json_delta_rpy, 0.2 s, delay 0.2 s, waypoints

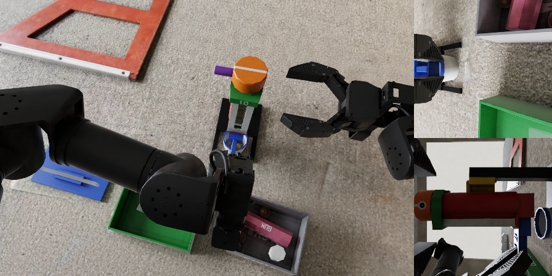R 513 -61 235, -5 100 0, -100 -5 -3, 95. L 418 4 81, 62 4 -78, -5 100 1, 22. Camera 157 -5 761, 40 10 -91, 25 -97 0

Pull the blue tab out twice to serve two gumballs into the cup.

{"right": {"position": {"x": -0.5, "y": -0.5, "z": -0.2}, "rotation": {"roll": 0.0, "pitch": -0.2, "yaw": -0.1}}, "left": {"position": {"x": 28.6, "y": 1.2, "z": 0.0}, "rotation": {"roll": -0.1, "pitch": 0.6, "yaw": 0.1}, "grip": 0.07}}
